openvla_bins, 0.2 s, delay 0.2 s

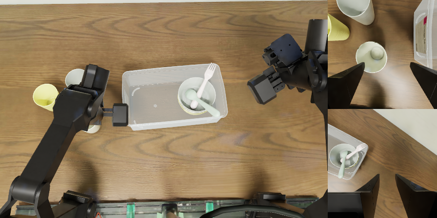R 277 -98 680, -6 -23 97, 84 -54 -8, 29. L -196 25 799, -11 12 99, 99 1 11, 86. Camera 888, 1 -32 -95

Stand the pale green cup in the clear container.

128 128 128 128 128 128 88 124 132 153 128 128 128 255
